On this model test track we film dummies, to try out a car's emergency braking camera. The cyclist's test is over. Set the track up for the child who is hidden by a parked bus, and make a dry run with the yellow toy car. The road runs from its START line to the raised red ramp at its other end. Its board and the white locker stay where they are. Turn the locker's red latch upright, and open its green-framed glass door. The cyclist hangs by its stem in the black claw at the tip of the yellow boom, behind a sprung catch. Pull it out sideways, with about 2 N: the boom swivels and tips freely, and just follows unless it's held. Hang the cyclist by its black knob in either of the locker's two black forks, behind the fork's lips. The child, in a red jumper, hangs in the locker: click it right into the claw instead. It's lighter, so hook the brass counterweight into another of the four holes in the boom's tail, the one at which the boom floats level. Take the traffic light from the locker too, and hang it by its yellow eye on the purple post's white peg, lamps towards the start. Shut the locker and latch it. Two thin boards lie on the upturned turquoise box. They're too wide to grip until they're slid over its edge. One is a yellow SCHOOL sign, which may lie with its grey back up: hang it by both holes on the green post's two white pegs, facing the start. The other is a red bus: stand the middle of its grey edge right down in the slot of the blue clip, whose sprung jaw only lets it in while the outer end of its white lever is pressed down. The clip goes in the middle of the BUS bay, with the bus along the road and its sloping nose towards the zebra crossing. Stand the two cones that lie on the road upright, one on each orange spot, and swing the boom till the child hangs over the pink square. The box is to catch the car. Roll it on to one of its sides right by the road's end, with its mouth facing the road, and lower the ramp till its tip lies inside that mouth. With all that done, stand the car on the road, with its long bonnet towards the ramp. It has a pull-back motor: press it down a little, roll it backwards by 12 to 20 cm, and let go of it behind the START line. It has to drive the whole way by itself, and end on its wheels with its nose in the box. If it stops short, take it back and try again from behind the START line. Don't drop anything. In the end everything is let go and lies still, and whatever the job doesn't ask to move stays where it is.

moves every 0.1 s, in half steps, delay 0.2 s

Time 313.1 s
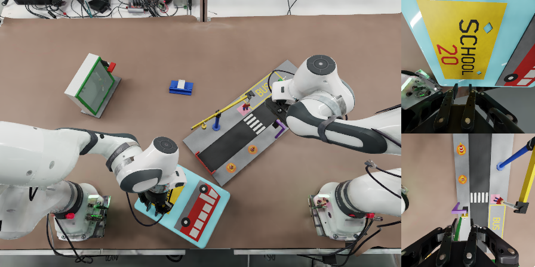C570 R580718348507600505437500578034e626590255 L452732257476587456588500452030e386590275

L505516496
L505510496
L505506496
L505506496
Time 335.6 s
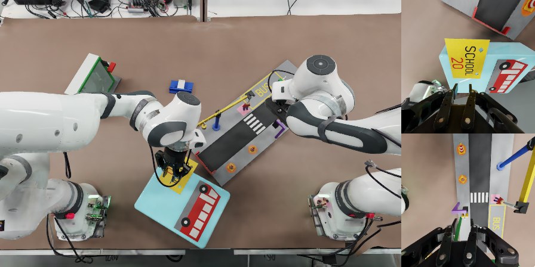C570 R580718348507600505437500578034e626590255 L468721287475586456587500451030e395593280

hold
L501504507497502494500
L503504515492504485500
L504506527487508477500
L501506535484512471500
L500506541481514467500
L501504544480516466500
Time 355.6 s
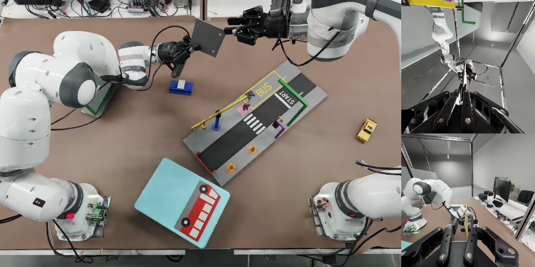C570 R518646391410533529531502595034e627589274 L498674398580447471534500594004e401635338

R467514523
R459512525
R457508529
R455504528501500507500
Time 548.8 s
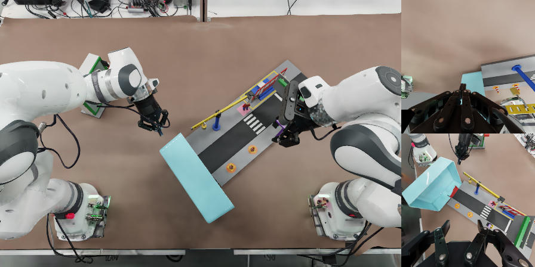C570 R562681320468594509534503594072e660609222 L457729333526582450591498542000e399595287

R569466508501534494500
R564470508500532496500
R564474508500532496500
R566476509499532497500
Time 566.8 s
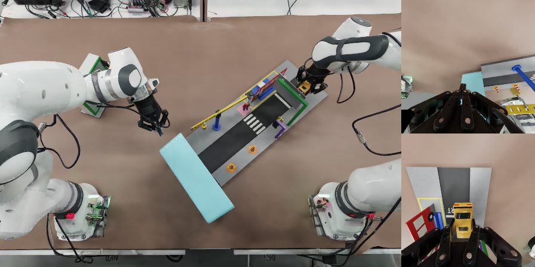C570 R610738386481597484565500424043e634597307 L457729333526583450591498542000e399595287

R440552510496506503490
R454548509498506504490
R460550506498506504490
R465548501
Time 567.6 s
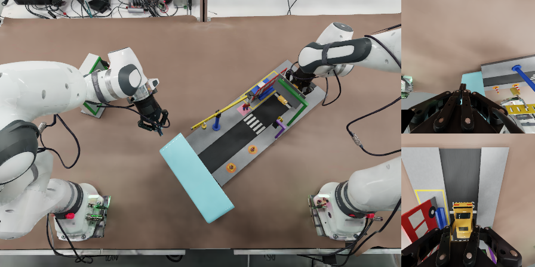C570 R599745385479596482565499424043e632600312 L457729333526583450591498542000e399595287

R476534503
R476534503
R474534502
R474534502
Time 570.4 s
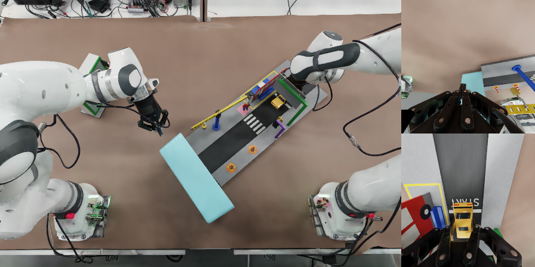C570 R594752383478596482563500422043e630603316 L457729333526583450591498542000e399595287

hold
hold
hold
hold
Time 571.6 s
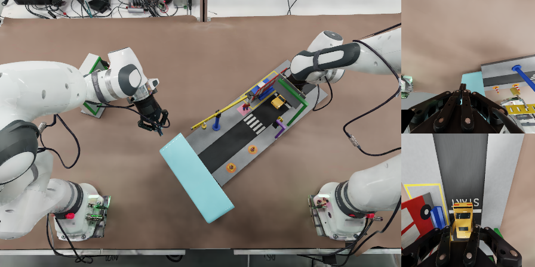C570 R594751384478596482563500422043e630603316 L457729333526583450591498542000e399595287

hold
hold
hold
hold
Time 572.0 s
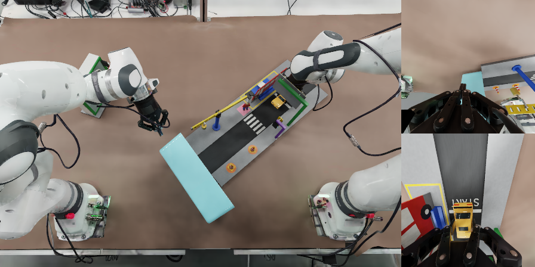C570 R594751384478596482563500422043e630603316 L457729333526583450591498542000e399595287

hold
hold
hold
hold
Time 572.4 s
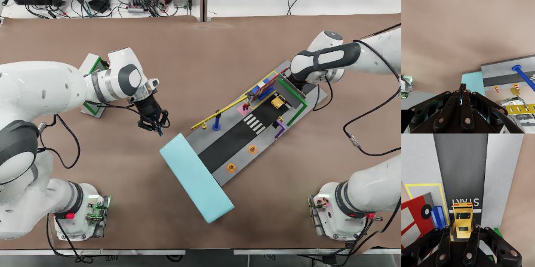C570 R594751384478596482563500422043e630603316 L457729333526583450591498542000e399595287

hold
hold
hold
hold
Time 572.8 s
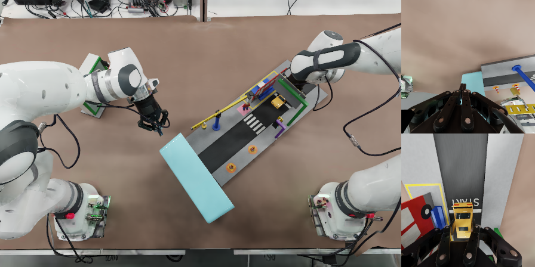C570 R594751384478596482563500422043e630603316 L457729333526583450591498542000e399595287

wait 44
R496506495
R491514491501498498490
R491514491
R488516489
R486518488
R485520490
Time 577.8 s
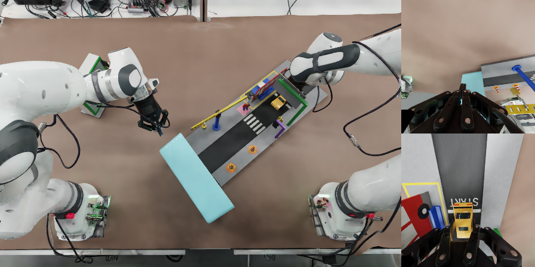C570 R594752382479596483563500422043e630603316 L457729333526583450591498542000e399595287

R486522492
R488524498
R488526500
R489530503
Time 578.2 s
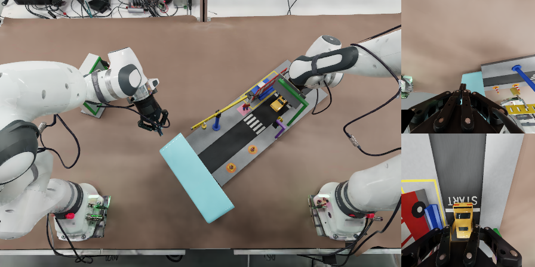C570 R593754380479596483563500423043e630603316 L457729333526583450591498542000e399595287

R488528505
R488526505
R488522505
R488520505
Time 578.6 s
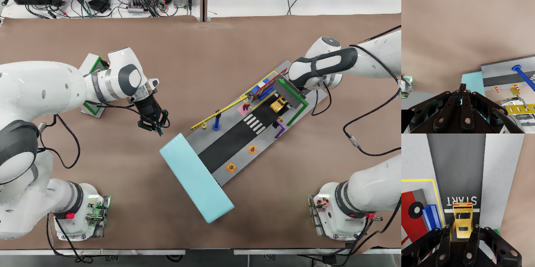C570 R593755380479596483563500423043e630603316 L457729333526583450591498542000e399595287

R487518507
R490518506
R493514508
R496510511
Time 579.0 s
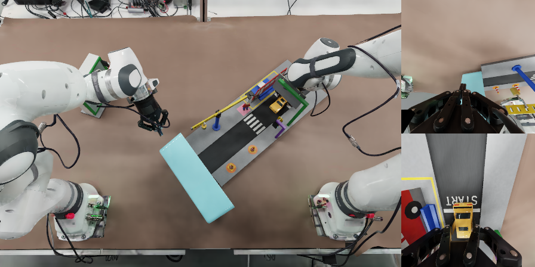C570 R592756379479596483564500423043e630604317 L457729333526583450591498542000e399595287

R496510511
R495510509
R495510509
R495510509
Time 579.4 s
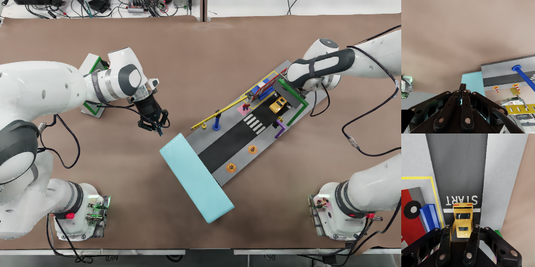C570 R593756380479596483564500423043e629604317 L457729333526583450591498542000e399595287

R495510509
R495510509
R495510509
R495510509
R495510509
R495510509
R495510509
R495510509
R507508517
R517508527
R528508536
R536508542
R542508544
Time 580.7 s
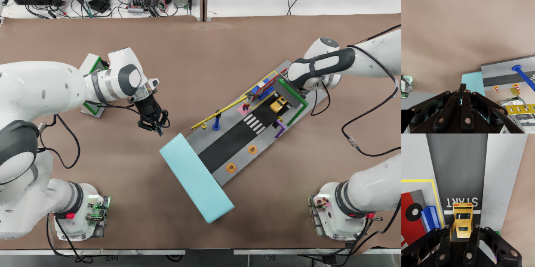C570 R594756382480596483563500423043e630604318 L457729333526583450591498542000e399595287

R545508543
R548508542
R548508542
R549508540
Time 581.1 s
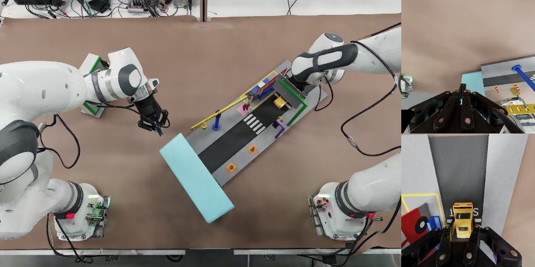C570 R600756388480597484563500422043e631606320 L457729333526583450591498542000e399595287

R549508540
R550508538
R550508538
R550508538
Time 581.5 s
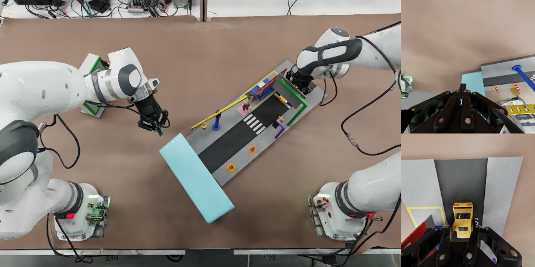C570 R607756393480597484563500422043e633608322 L457729333526583450591498542000e399595287

R551508537
R538508527
R537508525
R534508521
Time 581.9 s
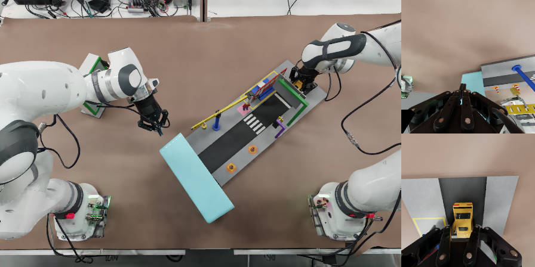C570 R613756399480597484563500422043e635609324 L457729333526583450591498542000e399595287

R532508520
R528508515
R526508514
R525508513
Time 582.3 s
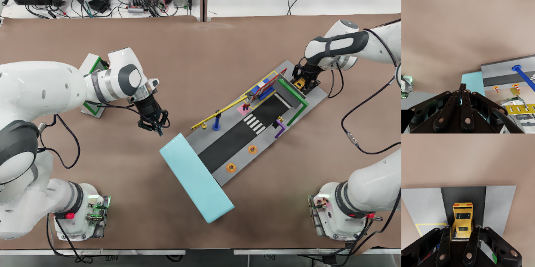C570 R616756402480597484563500422043e636611326 L457729333526583450591498542000e399595287

R525508513
R526508514
R528508515
R526508512
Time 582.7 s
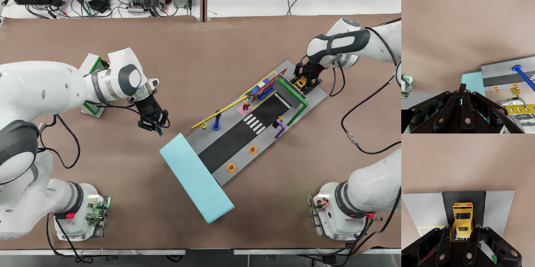C570 R618756403480597483563500422043e637612327 L457729333526583450591498542000e399595287

R520508509
R516508504
R512508502
R512508502
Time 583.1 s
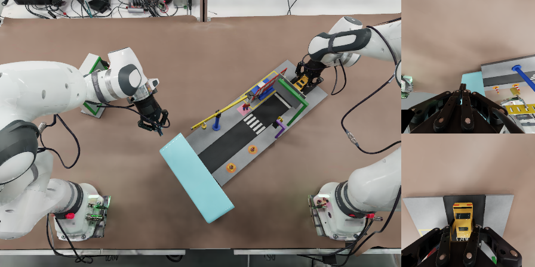C570 R620756405480597483563500422043e638612327 L457729333526583450591498542000e399595287

R512508502
R511508501
R508508498
R505508496
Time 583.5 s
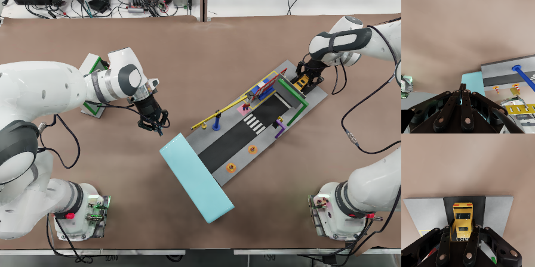C570 R621756405480596483563500422043e638612327 L457729333526583450591498542000e399595287

R503508495
R501508494
R501508494
R501508494
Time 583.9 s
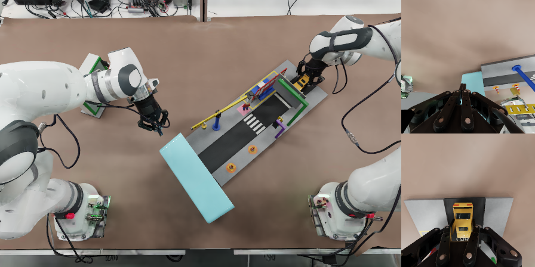C570 R621756406480596483563500422043e638613328 L457729333526583450591498542000e399595287

R501508494
R501508494
R501508494
R501508494
R501508494499498502527
R501508494499498502527
R501508494499498502527
R503506495499500502522
R500498500500500500509
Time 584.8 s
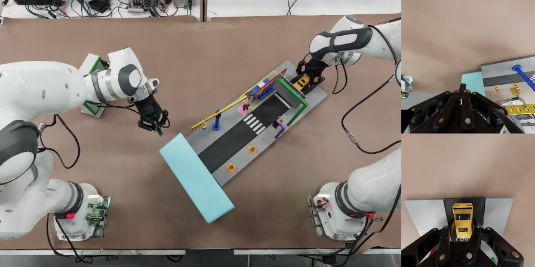C570 R621757405480596483564499423061e638613328 L457729333526583450591498542000e399595287

R498488504
R494482503
R494484499
R498486495
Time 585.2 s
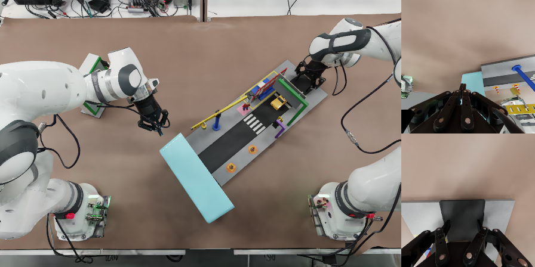C570 R622759405479596482564500423070e639614329 L457729333526583450591498542000e399595287

R502488492
R503490490
R501492489
R500494487
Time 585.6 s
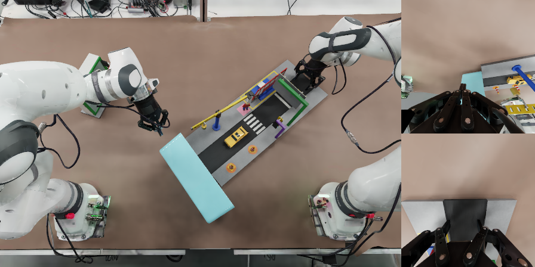C570 R621758406479596483564500423070e639614329 L457729333526583450591498542000e399595287

R500498488
R500500491
R501500494
hold
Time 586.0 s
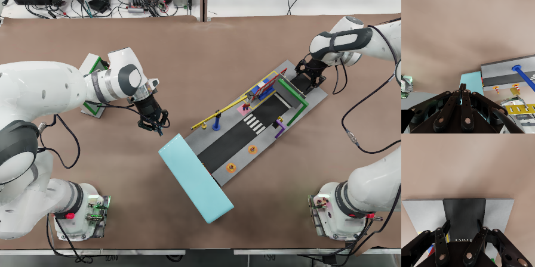C570 R621757405479596483564500423070e639613328 L457729333526583450591498542000e399595287

hold
hold
hold
hold
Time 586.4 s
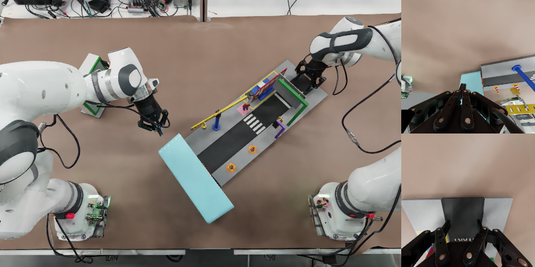C570 R621757405480596482564499423070e639612327 L457729333526583450591498542000e399595287

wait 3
R503480504
R504460505
R506440506
R510426507
R510426507
R510434507
R506458506
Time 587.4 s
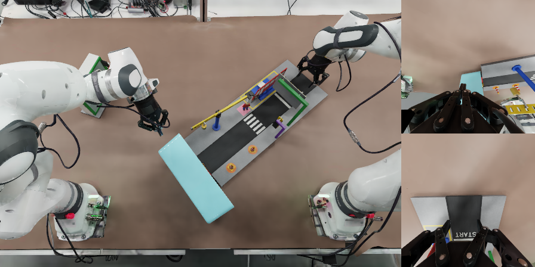C570 R622747405480596483564500423070e638609324 L457729333526583450591498542000e399595287

R504480505
R503498504
R503506504
R503508504
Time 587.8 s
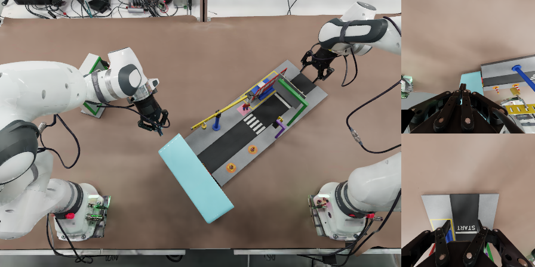C570 R623741406480596483564500423070e638606320 L457729333526583450591498542000e399595287

R503508504
R500508504
R497506505
R497506505
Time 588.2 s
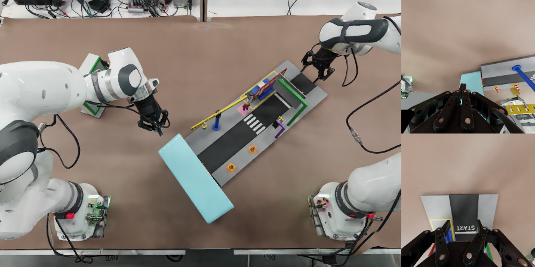C570 R623741405480596483563499423070e638606320 L457729333526583450591498542000e399595287

R497504505
R496502507
R498500508
R498500508
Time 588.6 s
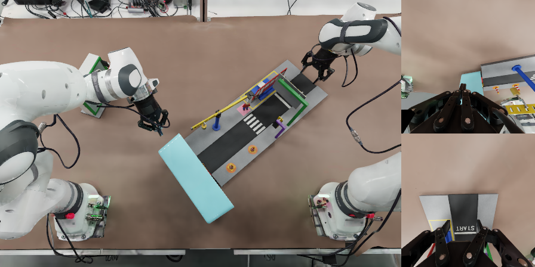C570 R623742405480596482563499423070e638607321 L457729333526583450591498542000e399595287

R497500505
hold
hold
hold
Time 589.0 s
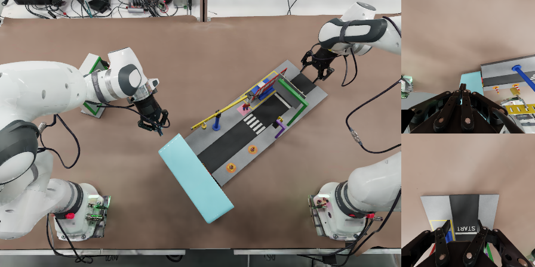C570 R623742406480596483564499423070e638607321 L457729333526583450591498542000e399595287

hold
hold
hold
hold
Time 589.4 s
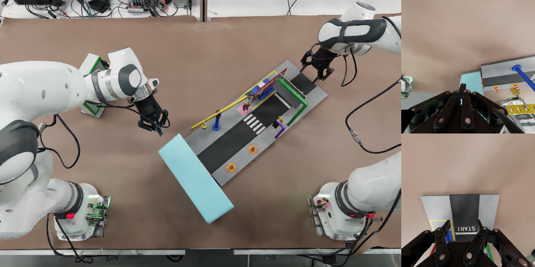C570 R623742406480596482563499423070e638607321 L457729333526583450591498542000e399595287

hold
hold
hold
hold
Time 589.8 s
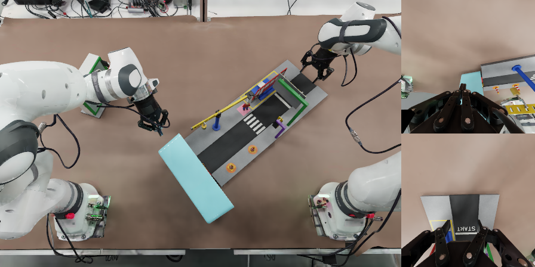C570 R623742406480596482563499423070e638607321 L457729333526583450591498542000e399595287

hold
hold
hold
hold
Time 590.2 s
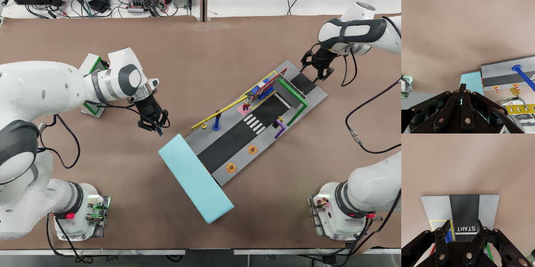C570 R623742406480596482564499423070e638607321 L457729333526583450591498542000e399595287

hold
hold
hold
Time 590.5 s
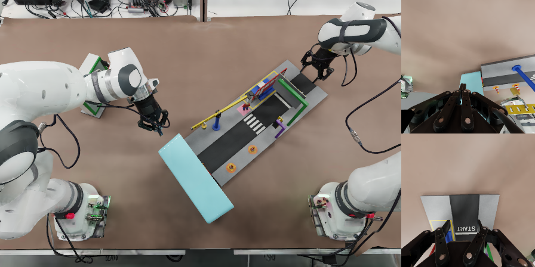C570 R623742406480596482564499423070e638607321 L457729333526583450591498542000e399595287

hold
hold
hold
hold
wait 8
done
